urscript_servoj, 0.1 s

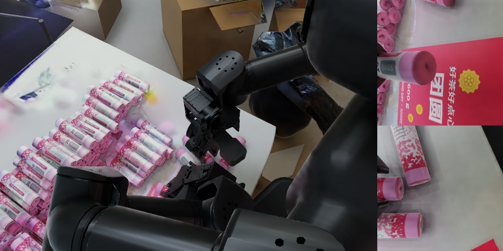R joints -31 -27 67 -86 48 -25 80, 321 -66 25, -9 1 -100, 20 98 -1, 31. L joints -72 20 -146 -123 -66 63 -79, 308 95 84, 54 13 -83, -26 96 -2, 17. Camera 45 333 954, 34 -40 -85, -76 -65 0
servoj([-0.5484, -0.4634, 1.1745, -1.5033, 0.8423, -0.4406, 1.3899]) # right
rq_move(179) # right
servoj([-1.2561, 0.3488, -2.5541, -2.1472, -1.1586, 1.0960, -1.3874]) # left
rq_move(213) # left

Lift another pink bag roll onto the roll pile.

servoj([-0.5497, -0.4569, 1.1753, -1.4952, 0.8455, -0.4407, 1.3848]) # right
rq_move(182) # right
rq_move(255) # left
